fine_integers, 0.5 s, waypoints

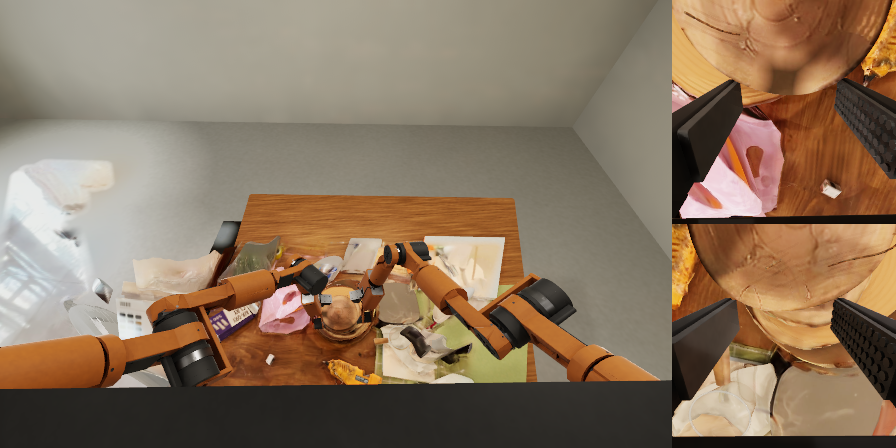R 470 -80 142, -2 18 -98, 99 10 0, 60. L 459 38 134, 1 -16 -99, -100 -10 0, 62. Base. Camera 57 1 1107, 62 -1 -78, -1 -100 0
47021,-8050,14186,-20089,-22313,-1852,5992,45872,3814,13393,22408,-20286,1811,6159,0,0,0

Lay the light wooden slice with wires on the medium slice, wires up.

47752,-8063,13983,-20018,-22318,-1951,5976,46661,3028,13174,22307,-20363,1949,6002,-3,0,-1
